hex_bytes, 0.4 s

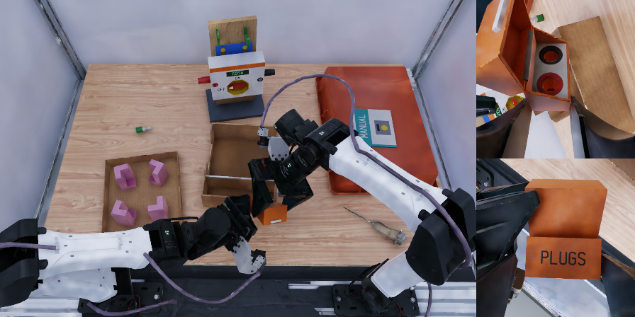R 65 777 334, -52 85 -10, 78 52 34, 86. L 4 807 348, 69 51 51, -38 86 -34, 38. Camera 947, -1 86 51, 100 1 0

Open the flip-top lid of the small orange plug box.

7F18006DF8038007F9000800800800800800800FFF
